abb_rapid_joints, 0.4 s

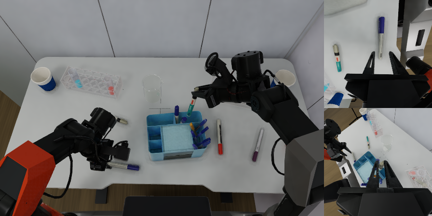R joints 18 109 -95 32 36 -16, 371 -101 240, 35 74 -57, 82 -54 -19, 13. L joints -29 101 -63 47 -15 68, 204 182 67, -4 -27 -96, -99 14 0, 38. Camera 5 -5 853, 45 1 -89, 1 -100 -1
T_ROB_R: MoveAbsJ [18.1,109.3,-95.0,32.3,35.9,-15.7], vmax, fine, tool0;
T_ROB_R: g_MoveTo 13.1;
T_ROB_L: MoveAbsJ [-29.3,101.4,-63.0,47.2,-14.9,68.4], vmax, fine, tool0;
T_ROB_L: g_MoveTo 38.0;

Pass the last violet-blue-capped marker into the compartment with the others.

T_ROB_R: MoveAbsJ [18.5,109.6,-92.9,30.3,35.1,-15.7], vmax, fine, tool0;
T_ROB_R: g_MoveTo 0.0;
T_ROB_L: MoveAbsJ [-29.4,102.2,-60.8,44.4,-14.7,68.3], vmax, fine, tool0;
